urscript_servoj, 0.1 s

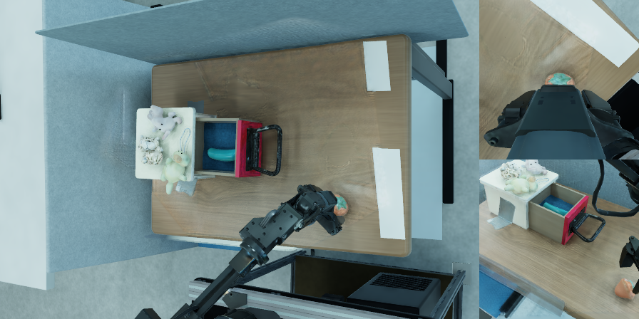R joints -33 18 16 1 55 14, 274 -175 66, -1 0 -100, -73 -69 0, 51. Camera 380 -479 913, -3 50 -87, 5 -86 -50
servoj([-0.5727, 0.3105, 0.2866, 0.0185, 0.9524, 0.2498])
rq_move(6)

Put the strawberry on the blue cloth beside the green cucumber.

servoj([-0.5821, 0.3220, 0.2897, 0.0188, 0.9376, 0.2413])
rq_move(0)
